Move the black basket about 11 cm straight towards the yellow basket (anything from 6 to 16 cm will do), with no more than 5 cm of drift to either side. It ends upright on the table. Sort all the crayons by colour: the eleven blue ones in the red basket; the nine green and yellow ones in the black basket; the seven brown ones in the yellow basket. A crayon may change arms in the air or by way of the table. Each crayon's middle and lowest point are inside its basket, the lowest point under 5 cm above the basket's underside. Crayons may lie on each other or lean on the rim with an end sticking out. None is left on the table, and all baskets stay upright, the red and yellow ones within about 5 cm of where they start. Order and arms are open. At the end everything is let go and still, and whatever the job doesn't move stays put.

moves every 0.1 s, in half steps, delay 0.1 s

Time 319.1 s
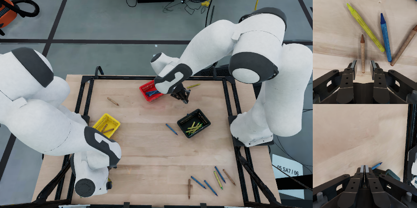C565 R541738368552580470578441478001e568595340 L433750284494593537401500485027e413587303

R493470505 L500496503
R493470505 L500496503
R493470505 L500496503
R494472503 L499498504
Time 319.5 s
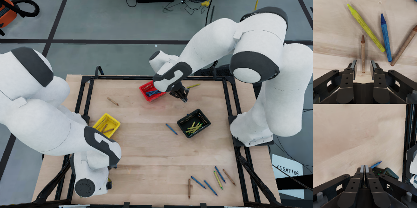C565 R539736369552580470578441478001e568594340 L433750284494593537401500485027e413586303

R499476501 L497498503
R503482500 L497500503
R504484498
R504486498
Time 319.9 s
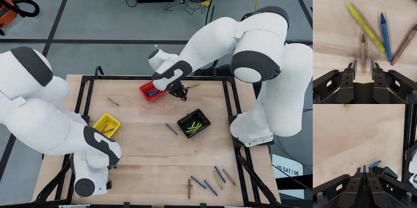C565 R539735370552580470578441478001e569594340 L433749285494593537401500485027e413586304

R504486498
R504486498
R503490497
R503494497
R503500494
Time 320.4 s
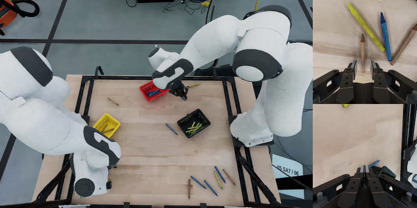C565 R539733370552580469578441478001e570593340 L433749285494593537401500485027e412586304

R504504493
R504504493
R504504496
hold
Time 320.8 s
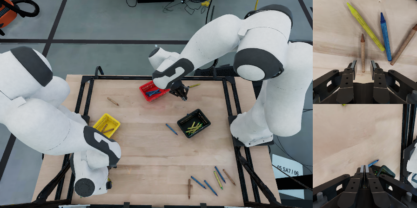C565 R539733369552579469578441479001e570593341 L433749285494593537401500485027e412586304

hold
hold
R497502503
hold
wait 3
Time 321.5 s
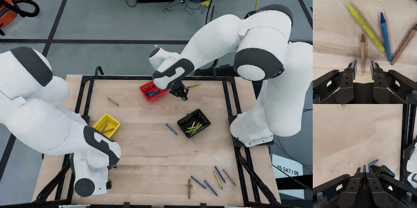C565 R539733369552580469578441479001e570593341 L433749285494593537401500485027e412586304

hold
hold
R498486485500494506531 L500498500500500500473
R496472469499486513531 L500498500500500500473
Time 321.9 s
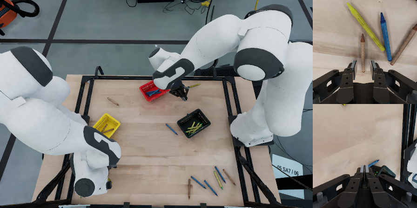C565 R539733370551580469578441479005e572592340 L433749285494593537401500485024e412586304

R493458445498476520527 L500498500500500500476
R492448425498468526518 L500500500500500500484
R493456410499460531509 L501486496500500500492
R496468401499456534500 L502472491500500500493
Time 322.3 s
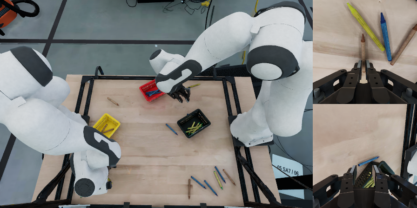C565 R537728360545586477587452490032e580586336 L433749285495593537401500485007e411585305

R500482400500452533500 L505446491496488502493
R503490402500450533500 L507424493492476500493
R502496407500450530500 L512414508487462499493
R500496408501450528500 L512412525486454498493
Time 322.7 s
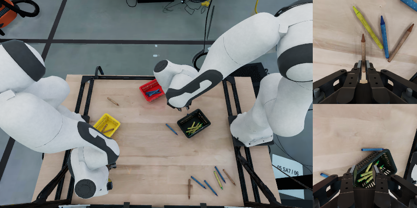C565 R535727348537592487593464508032e590582332 L434742283490593535403499476007e405583309

R499496409504450525500 L509416538486450501493
R496496410507448525500 L506422544486448501493
R496500410507450522500 L506436549486446503493
R497504408508450521500 L508446553486444503493
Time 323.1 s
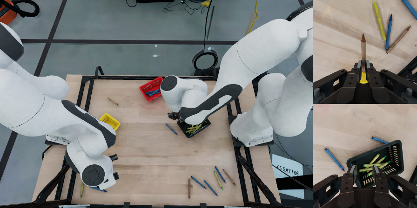C565 R534727334526597498592476530032e597579329 L437731288482595527412497452007e393579318

R501532433508454518500 L507464558487444505493
R505556456509458517500 L506478562489444506493
R509576481507470510500 L501490564492444509493
R510588498504482504500 L499496564492442512493
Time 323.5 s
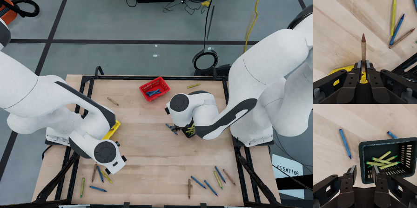C565 R534731325515599507585484550032e597579326 L438726297474595517428492431007e387578324

R504582504503492500500 L493498561493442513493
R500572506 L490498558493442513493
R496550507 L484498556496442513493
R493532507 L478498556498440514493
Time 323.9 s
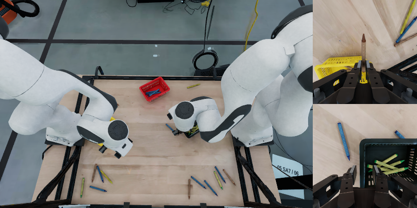C565 R536741325513599508583484553032e590581325 L437727307464593507449486415007e387578327

R490518507 L473496554499440516493
R488512508 L467496551501438517493
R486510509 L463496550505440518493
R489510509 L458496549507440520493
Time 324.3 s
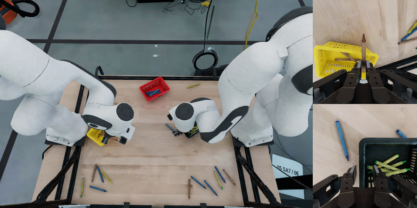C565 R536742325513599509583484553032e587583325 L432726317454589496479484404007e387578329

R492510506 L454498547508440521493
R497508503 L451500547507442522493
R499504499 L455518543508442524493
L459534539510444525493
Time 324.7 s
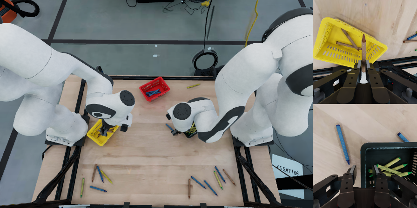C565 R535743326514599509583483553032e585583324 L425726324447583485506486401007e389578331

L471562525511452524493
R503496500 L485584513511460524493
R503496500 L500590506511472515493
R504496501 L510588507509482511493
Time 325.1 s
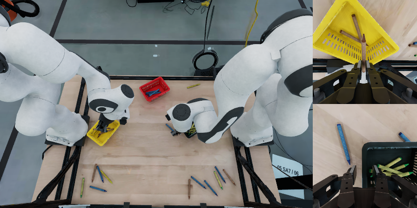C565 R534743326514599509583483553032e584584324 L421733325443579478522489403007e398579331

R504496501 L514566508507490507514
R503496500 L516546504506494503511
R503496500 L521518503504496501511
R503496500 L526498502
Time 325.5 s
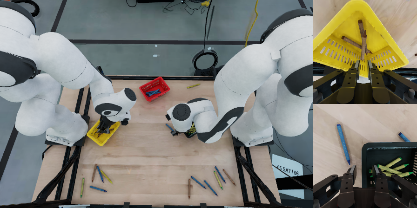C565 R534743326514599509583483553032e584584324 L420739326440577478526492404019e409581330

R503496500 L531480504
R503496500 L529468504
R503496500 L527462506
R501496499 L522468509
